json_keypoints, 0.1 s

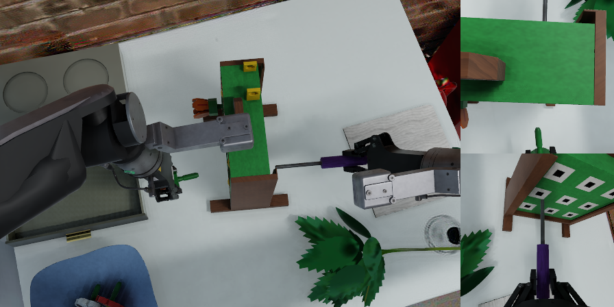R 343 -236 131, 45 48 -75, 89 -17 43, 17. L 395 38 113, -3 -18 -98, -99 12 1, 26. Camera 157 14 980, 28 -8 -96, -28 -96 0
{"right": {"points": [288.6, -293.6, 221.1, 326.4, -232.9, 123.0, 359.2, -239.2, 138.7]}, "left": {"points": [398.8, 59.6, 230.9, 372.5, 40.5, 113.1, 418.2, 35.1, 112.7]}}

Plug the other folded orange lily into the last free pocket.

{"right": {"points": [288.6, -293.4, 221.3, 333.9, -234.3, 126.7, 351.7, -237.7, 135.2]}, "left": {"points": [399.8, 52.9, 232.6, 378.8, 34.2, 114.7, 413.1, 28.0, 114.7]}}
